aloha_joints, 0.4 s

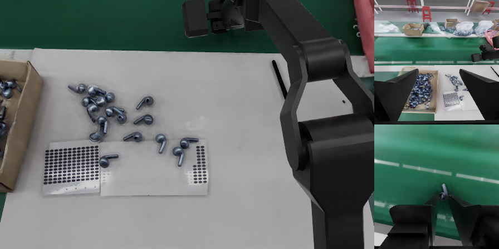R joints 10 143 118 -34 0 0, 590 -119 8, 50 9 -86, 19 -98 0, 15. L joints 0 69 74 -44 1 1, 352 231 281, 77 -1 -64, -1 -100 0, 86. Camera 91 -48 612, 41 1 -91, 2 -100 0
[0.008, 1.209, 1.292, -0.769, 0.018, 0.014, 1.00, 0.182, 2.502, 2.056, -0.588, 0.000, -0.003, 0.18]

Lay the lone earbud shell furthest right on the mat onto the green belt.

[0.008, 1.209, 1.292, -0.769, 0.018, 0.014, 1.00, 0.183, 2.514, 2.042, -0.568, 0.003, -0.012, 0.11]
